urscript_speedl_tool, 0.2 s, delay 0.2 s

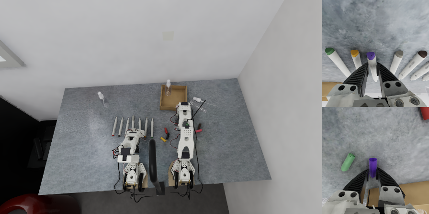R 92 871 403, -1 100 2, -95 -1 33, 10. L -137 870 314, 2 92 39, -100 2 0, 11. Camera 891, -2 88 48, 100 2 0

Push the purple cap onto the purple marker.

speedl(in_tool([0.019, 0.167, -0.087, -0.24, -0.63, -0.48]), a=5) # right
rq_move(255) # right
speedl(in_tool([0.006, -0.169, -0.005, 0.45, -0.52, -0.01]), a=5) # left
rq_move(255) # left
